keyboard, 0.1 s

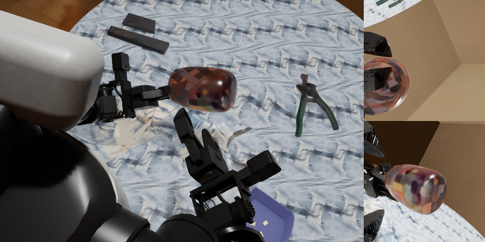R 23 714 421, -21 20 96, 53 84 -6, 92. L 33 753 531, 94 -35 0, -31 -82 -48, 19. Camera 967, 0 87 50, 100 0 0

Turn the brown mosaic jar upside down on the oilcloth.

R> a4 r1 w5 L> a2 r2 w3 q3 l3 x19
